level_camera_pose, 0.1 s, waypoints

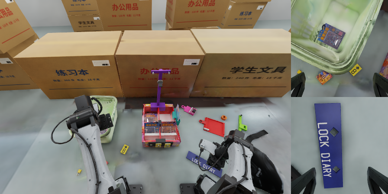R 347 737 219, -12 98 14, 55 -5 83, 75. L -248 549 315, -18 89 41, 92 0 40, 95. Camera 822, -2 73 68, 100 2 0
R587684305488598514555495583075 L438637329482589541592500540095

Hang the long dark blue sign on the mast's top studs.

R585687301485598510554500584076 L438637329482589541592500539096
